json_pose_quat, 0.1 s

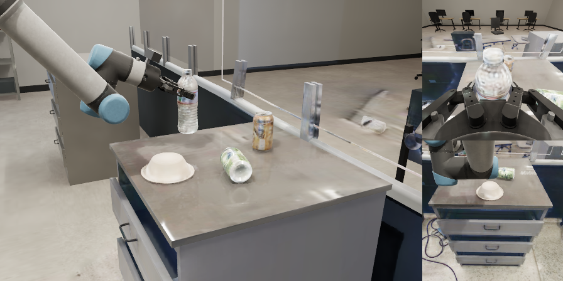R 786 123 189, 90 -10 -43, -11 -99 0, 60. Camera 296 -971 476, 44 83 -35, 89 -46 0
{"arm": {"position": [0.786, 0.123, 0.189], "rotation": [0.030, 0.844, -0.044, 0.533], "gripper": 0.060}}

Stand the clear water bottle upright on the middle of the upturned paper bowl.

{"arm": {"position": [0.786, 0.125, 0.190], "rotation": [0.029, 0.843, -0.045, 0.535], "gripper": 0.050}}
